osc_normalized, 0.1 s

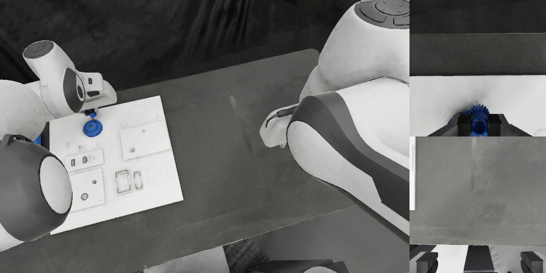R 325 -249 316, -4 -1 -100, -1 -100 1, 77. L 701 236 55, 0 -2 -100, -5 -100 2, 14. Camera 167 8 790, 41 -12 -90, -30 -95 -1

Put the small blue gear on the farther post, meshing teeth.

[0.000, 0.000, 0.000, 0.000, 0.000, 0.000, -0.99, 0.000, 0.000, 0.000, 0.000, 0.000, 0.000, 0.76]
